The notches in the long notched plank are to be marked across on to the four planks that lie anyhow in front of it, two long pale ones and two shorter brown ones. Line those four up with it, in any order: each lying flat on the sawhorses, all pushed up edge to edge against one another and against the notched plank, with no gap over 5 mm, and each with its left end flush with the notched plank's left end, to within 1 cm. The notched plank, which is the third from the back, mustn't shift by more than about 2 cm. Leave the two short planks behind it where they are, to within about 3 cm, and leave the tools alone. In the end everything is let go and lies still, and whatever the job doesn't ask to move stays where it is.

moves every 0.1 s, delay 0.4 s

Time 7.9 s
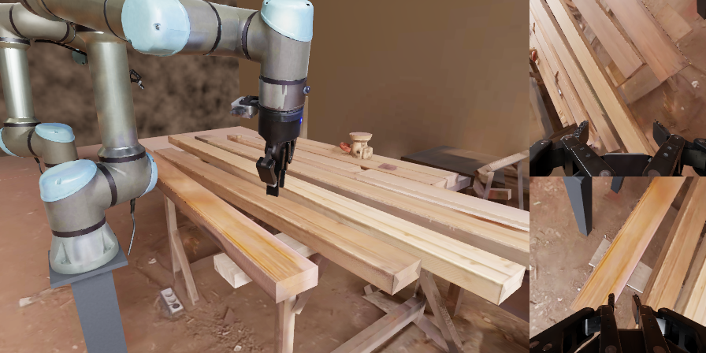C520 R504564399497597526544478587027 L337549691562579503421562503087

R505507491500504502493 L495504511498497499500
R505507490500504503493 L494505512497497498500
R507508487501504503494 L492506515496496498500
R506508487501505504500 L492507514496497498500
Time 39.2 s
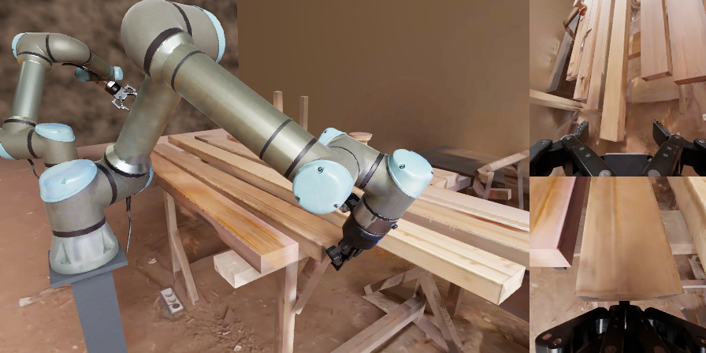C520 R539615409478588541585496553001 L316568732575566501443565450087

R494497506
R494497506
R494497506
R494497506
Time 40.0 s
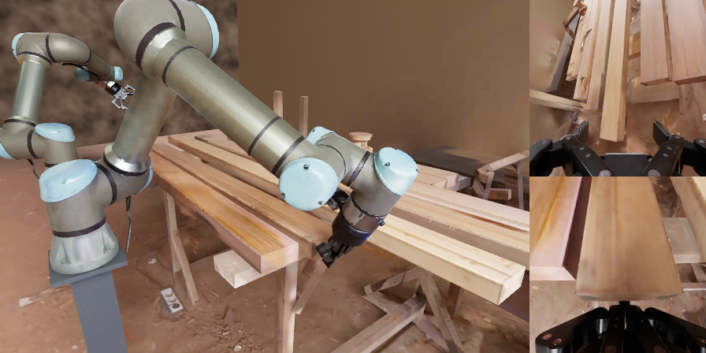C520 R534615412478588541585496553001 L316568732575566501443565450087

R501500500
R503502498
R504503496
R504504496
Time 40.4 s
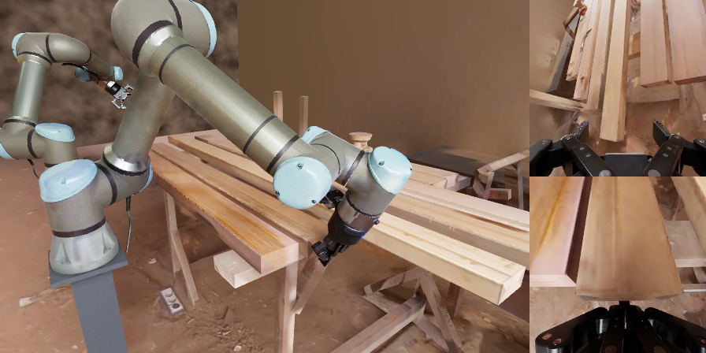C520 R532615413478588541585496553001 L316568732575566501443565450087

R504504496
R504498495
R504491493
R504485492
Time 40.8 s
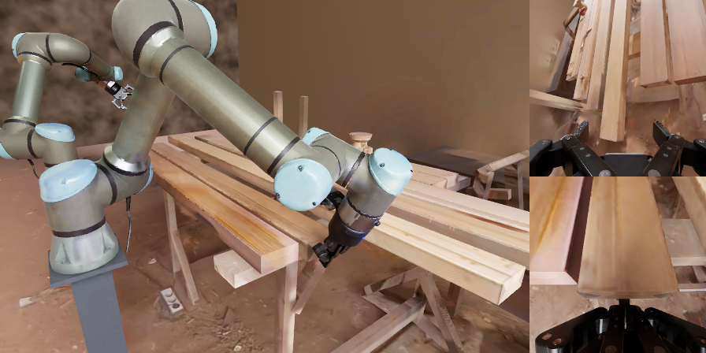C520 R533616413478588541585496553001 L316568732575566501443565450087

R504484492
R505483492
R505483493499500499540
R505483493499500499540
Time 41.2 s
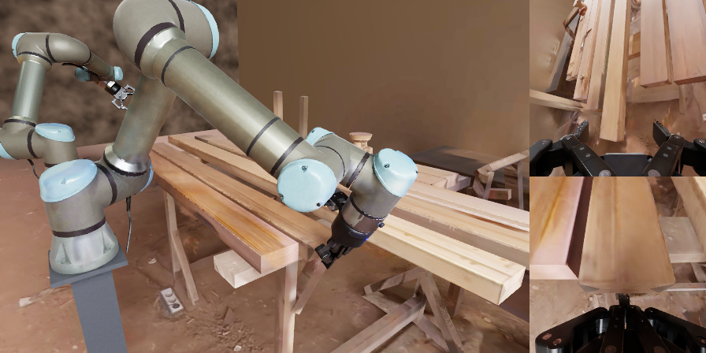C520 R534615411478588542585496553001 L316568732575566501443565450087

R505482493500500500540
R505483492500500500528
R505482492500500500515
R504484492
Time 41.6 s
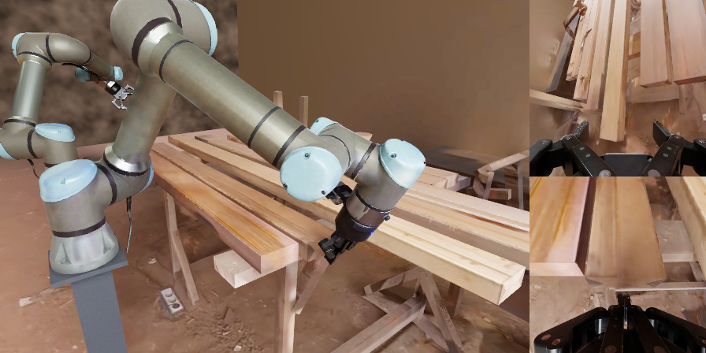C520 R535609408478589541585496553016 L316568732575566501443565450087

R504486493
R504486494500500499540
R504485494500500499540
R504482492500500499540
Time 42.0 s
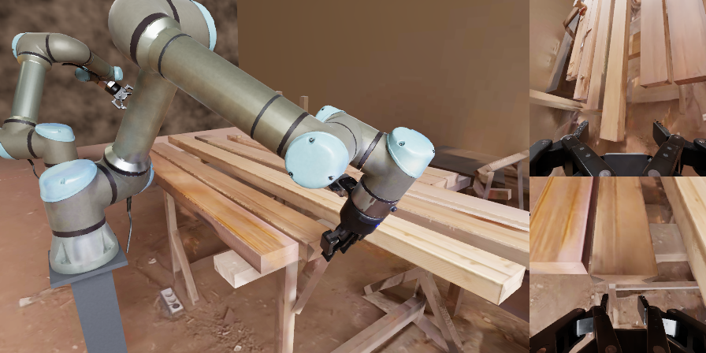C520 R536605406478588541585497553044 L316568732575566501443565450087

R504483492499500499528
R504483492499500500515
R505483493
R504486494
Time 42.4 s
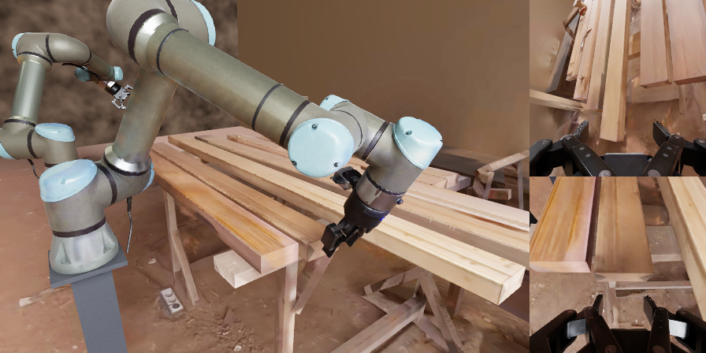C520 R537600404478588542585496553066 L316568732575566501443565450087

R502494497
R501498498
hold
hold
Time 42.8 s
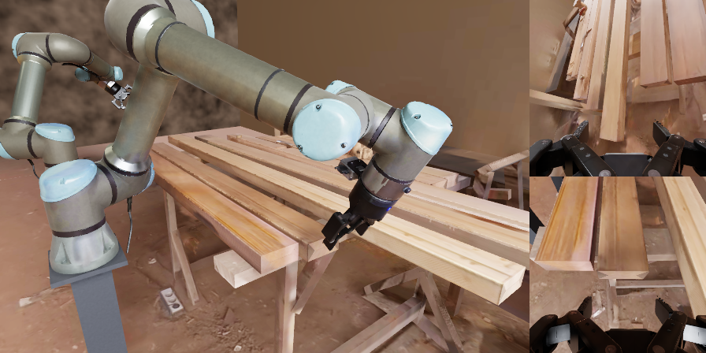C520 R539594401478589541585497553087 L316568732575566501443565450087

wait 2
R502501500500501499500
R506504499501502497500
R513508498501503494500
R519510496501504492500
R525513495501506489500
R530515494502507487500
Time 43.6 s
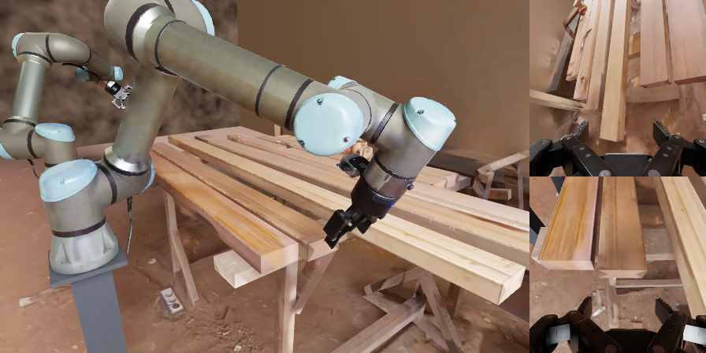C520 R540594401479589541585496552087 L316568732575566501443565450087

R534515492502508484500
R537513491503508483500
R537510490503509481500
R537507490503508480500
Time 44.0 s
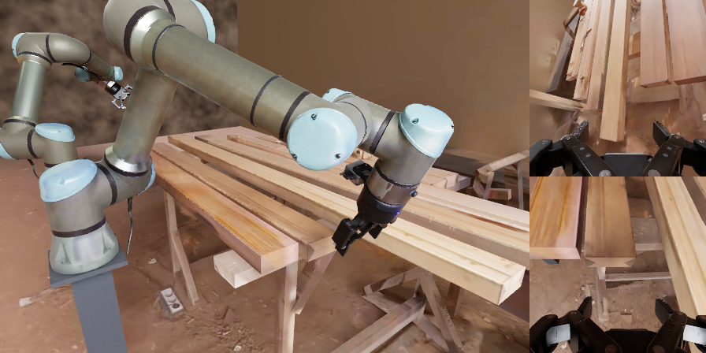C520 R548598399494590543587484546087 L316568732575566501443565450087

R535503490503508478500
R534499489504507478500
R529495490504506477500
R525491491503504478500
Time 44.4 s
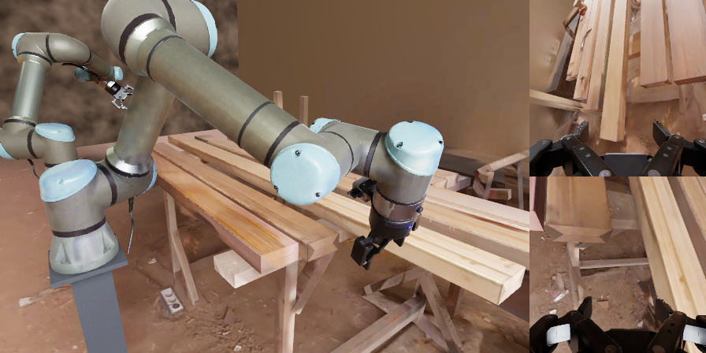C520 R560601395516588545586465538087 L316568732575566501443565450087

R519487493503504478500
R515484495503503478500
R509482497503502479500
R505481499502500480500
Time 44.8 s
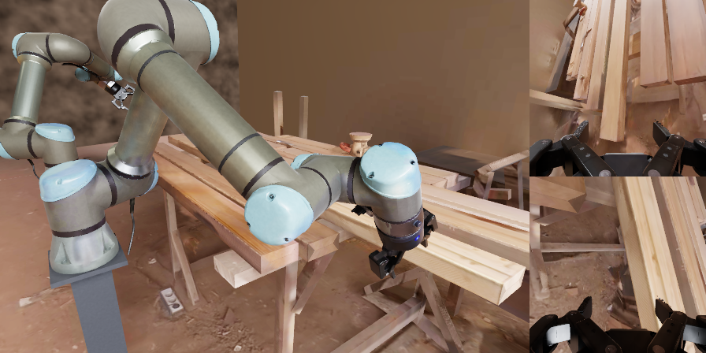C520 R572600391543578546575441529087 L316568732575566501443565450087

R500480500502500482500
R497482502501499483500
R494483503501499485500
R493486504501499488500
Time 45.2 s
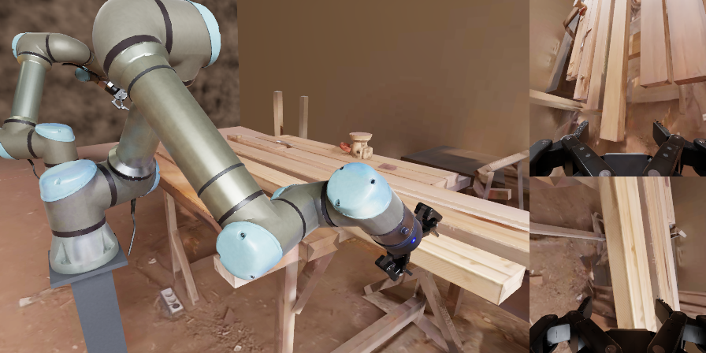C520 R577594389564561546557422525087 L316568732575566501443565450087

R493488504501499491500
R494491504500499493500
R496495502500499495500
R498498501
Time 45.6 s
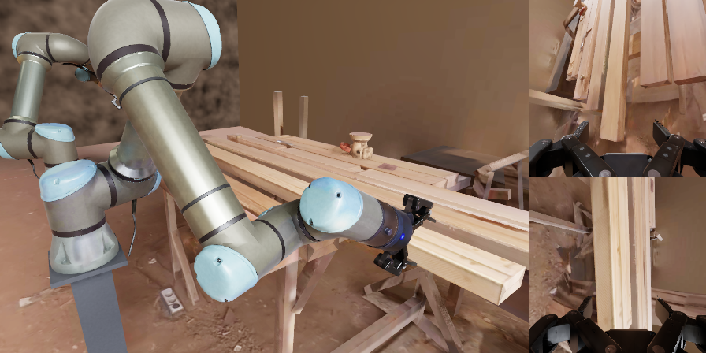C520 R576586390576545547537411525087 L316568732575566501443565450087

hold
hold
hold
hold
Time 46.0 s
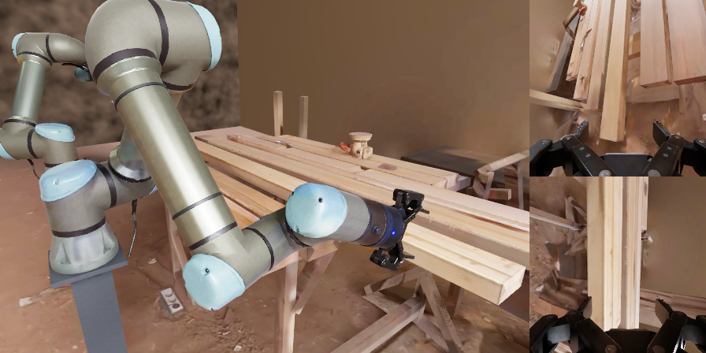C520 R575584391578540548531408525087 L316568732575566501443565450087

L500503505
L502509518
L504519536
L508531553
L511542562
L514553565
L515559562
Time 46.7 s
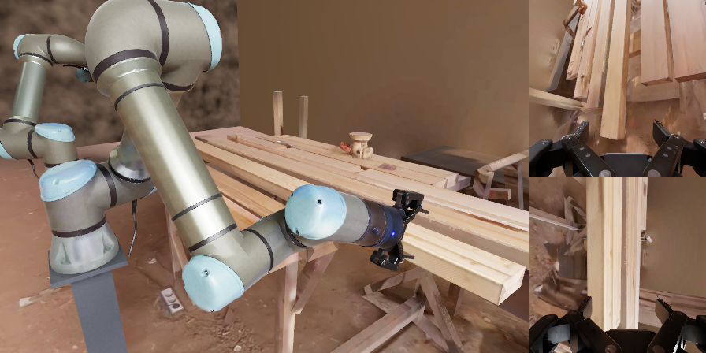C520 R575584391578539548531408525087 L316569736575566501443565450087

L516562556
L516563546
L515557535
L512547524
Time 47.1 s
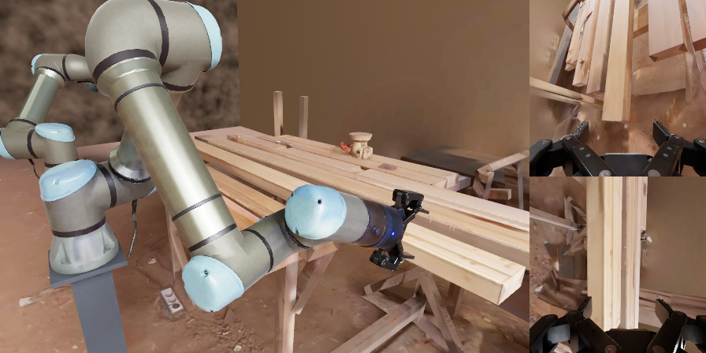C520 R575584391578539548531408525087 L320585758575566501443565451087

L508531514
L505515505
L502504501
hold
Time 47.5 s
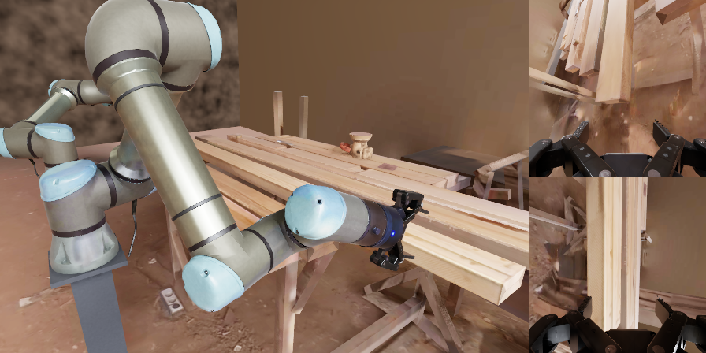C520 R575584391578539548531408525087 L325605774575566501443565450087

hold
hold
L501502499
hold
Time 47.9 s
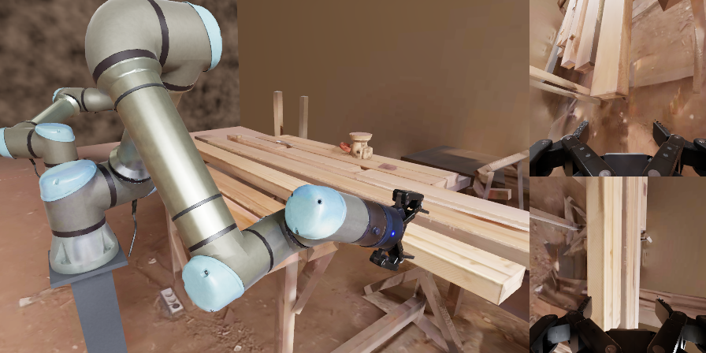C520 R575584391578539548531408525087 L327611776575566501443565450087

hold
L501498501
L501498501
R503505502 L501498500501500501460
R506510504 L501501499500500501460
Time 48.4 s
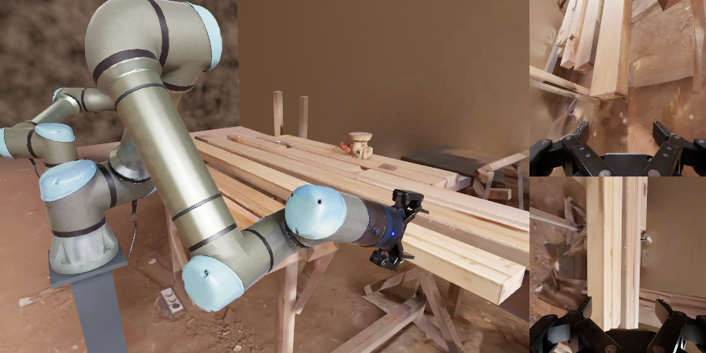C520 R575584391578539548531408525087 L327612776575566501443565450087

R509514505 L501501499500500500460
R509513504 L502498501500500500472
R509513504 L502502500500500500487
R509512504 L501503500
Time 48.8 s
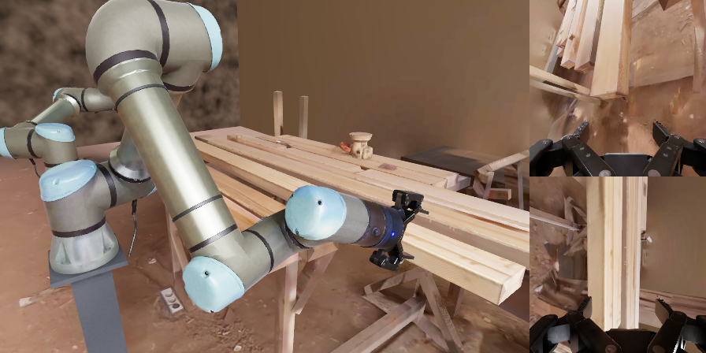C520 R575585391578539548531408525087 L327612776574567501442565450079

R509511504 L501502500
R509511504 L501502500500500500460
R509512504 L502502500500500500460
R509513504 L502502500500500500460
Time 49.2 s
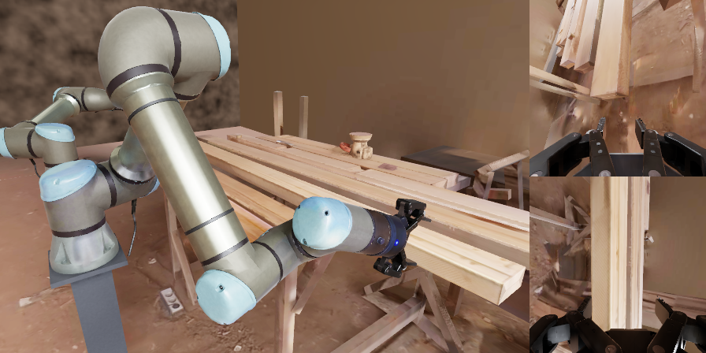C520 R578590393578539548531408525087 L327611776574567501442565451044

R509513504 L502502499500500500472
R509513504 L501502499500500500487
R509513504 L501502499
R508512504 L501498501
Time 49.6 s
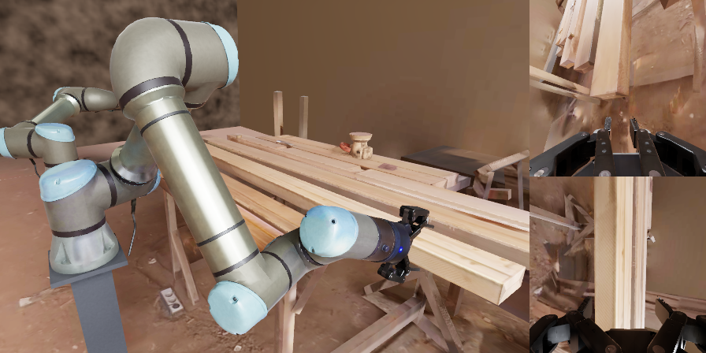C520 R581595395578539548531408525087 L328612776574567501442565451013

R507508503 L506502501
R506504503 L510506501
R506502502 L513510500
R506502503 L512512500
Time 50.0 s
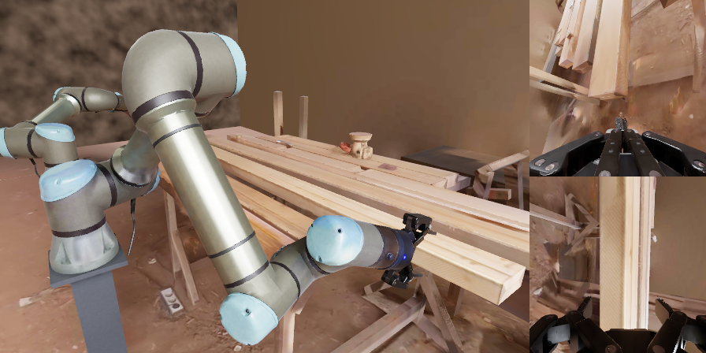C520 R584599397578539548531408525087 L328613776574567501442565451001

R506502502 L512512500
R506502503 L512513500
R505501501 L510510500
R505501502 L510510500
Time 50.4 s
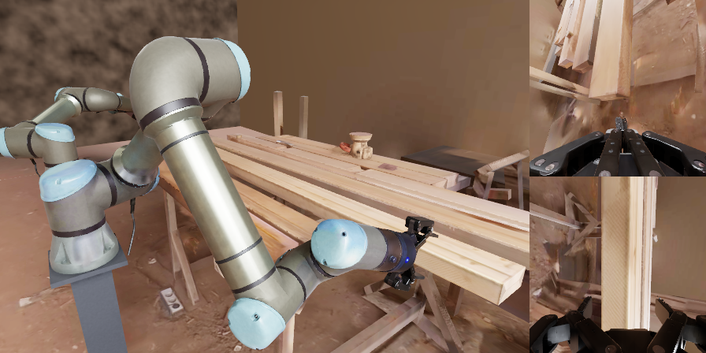C520 R586601398578539548531408525087 L332615776574567502442565451001

R505501502 L510510500
R506503503 L512511500
R506502502 L512513500
R506502502 L513513500
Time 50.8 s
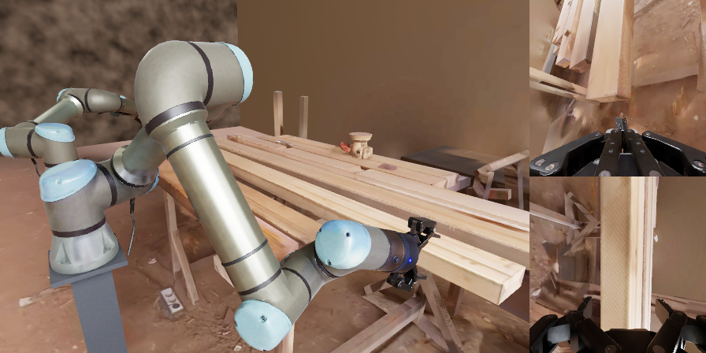C520 R588602399578539548531408525087 L336619776574567501442565451001

R506502503 L513513500
R504502502 L509509500
R504501502 L509509500
R505501501 L510510500
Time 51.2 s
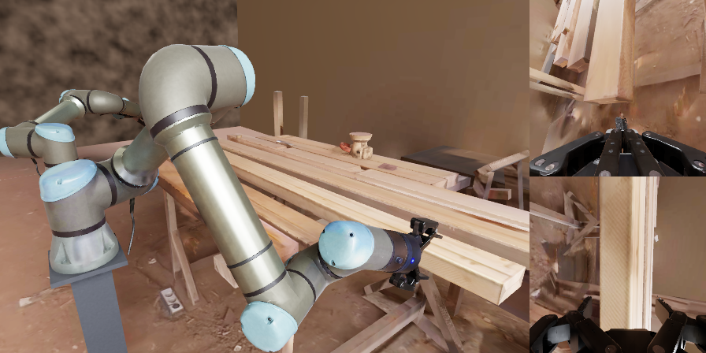C520 R590603400578539548531408525087 L339622776574567501442565451001

R506502502 L513512500
R506502502 L512512500
R506502503 L512512501
R506502503 L513512501
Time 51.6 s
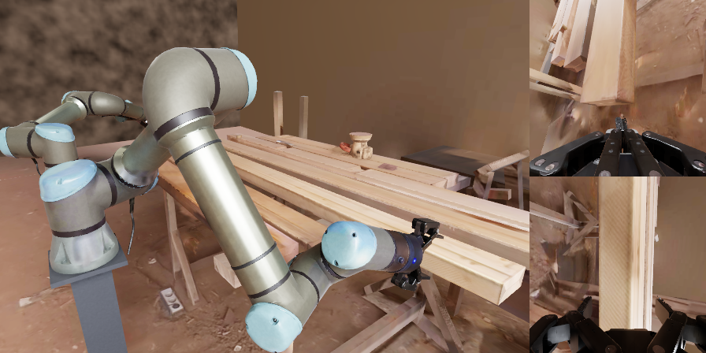C520 R591604401578539548531408525087 L344626776574567501442565451001

R505502502 L510509501
R504501502 L509508500
R505501502 L510509500
R506502503 L513511500
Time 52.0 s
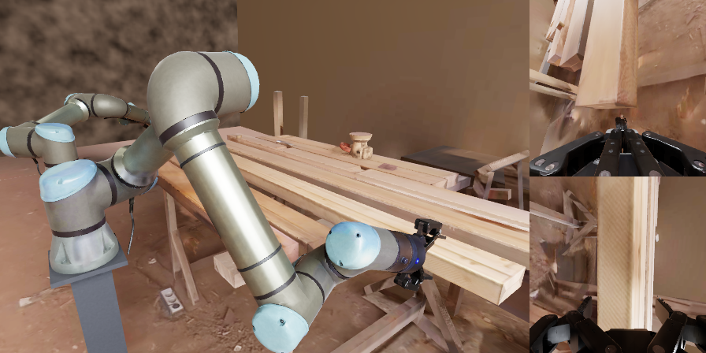C520 R593605402578539548531408525087 L348630777574567501442565451001

R506502502 L513512500
R506502502 L512512501
R506502502 L512512501
R505502502 L509509501
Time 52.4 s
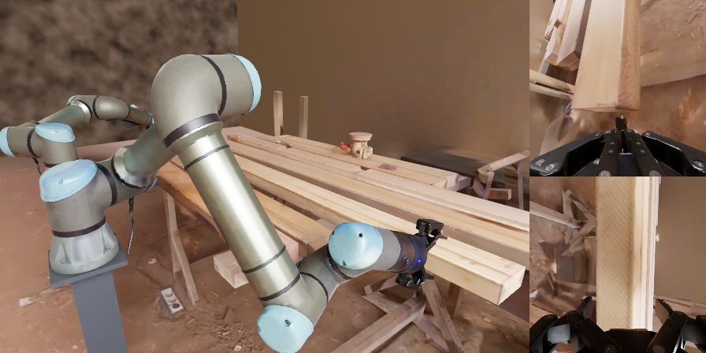C520 R594605403578540548531408525087 L351633776574567501442565451001

R503499501 L506503499
R502496499 L503498497
R502494499 L503496496
R502493498 L503493497
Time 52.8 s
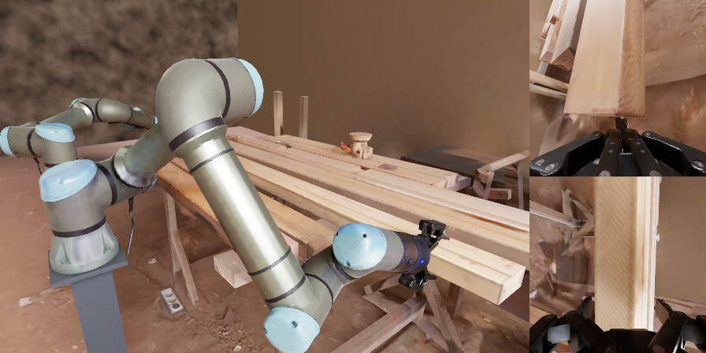C520 R596606404578540548531408525087 L356637777574567501442565451001

R502491499 L503494498
R502491498 L502494497
R502490498 L503493497
R502491498 L504491497
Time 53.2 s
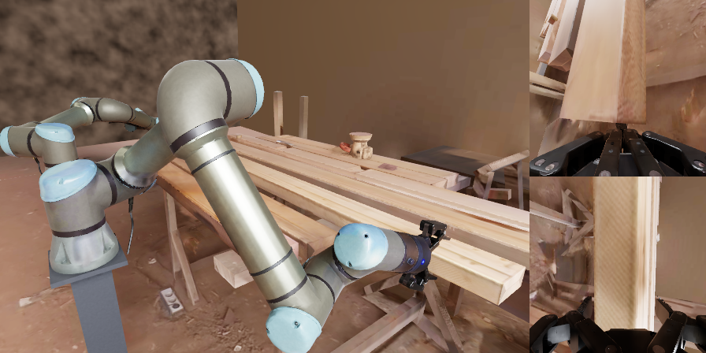C520 R597606404578540549531408525087 L357637775574567501442565451001

R502490498 L505490497
R502491498 L507489497
R503492497 L507490497
R503494496 L507491498
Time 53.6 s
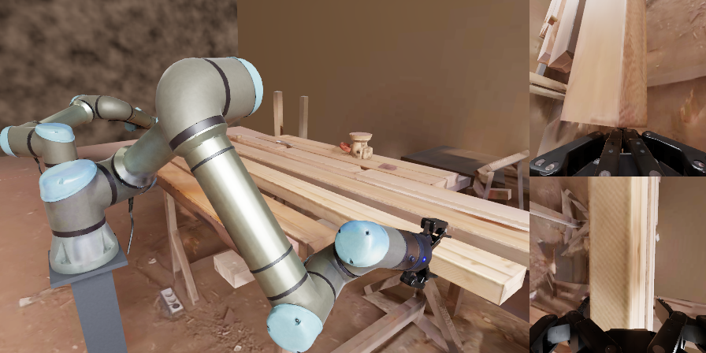C520 R597605404578540549531408525087 L357637774574568501442564450000

R504494494 L506492497
R503495494 L506491496
R504495492 L507491495
R504496492 L508491494
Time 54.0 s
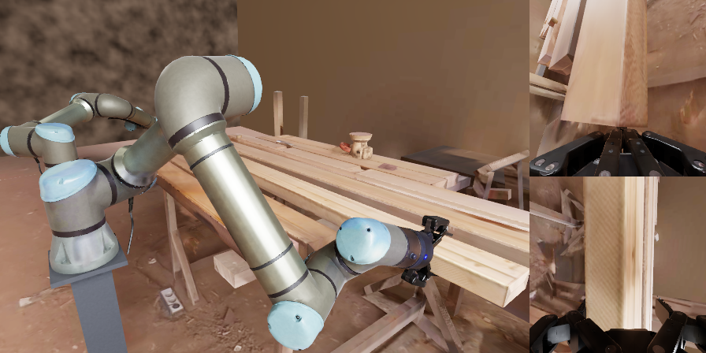C520 R598604404578540548532408525088 L358636773574568501442564450000

R506496491 L509491493
R506496490 L509491493
R506496490 L509492493
R505496490 L509492493
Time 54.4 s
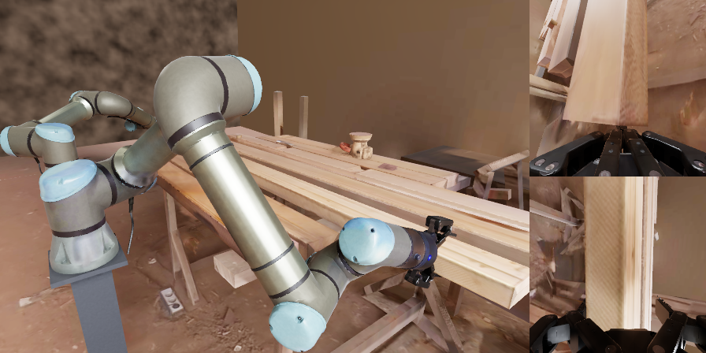C520 R598603402578540548531408525088 L359636771574568501442564450000

R505496490 L508492492
R505496490 L508492492
R505496490 L508492492
R506496490 L509492492
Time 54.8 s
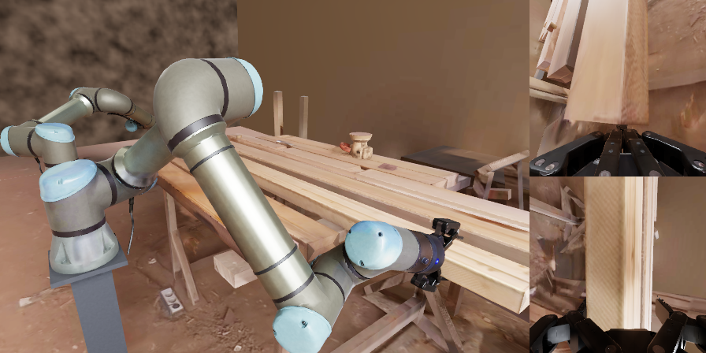C520 R600603398578540548532408525088 L361636768574568501442564450000

R506496490 L509492492
R506496490 L509492493
R505496491 L508492493
R505496490 L508492493
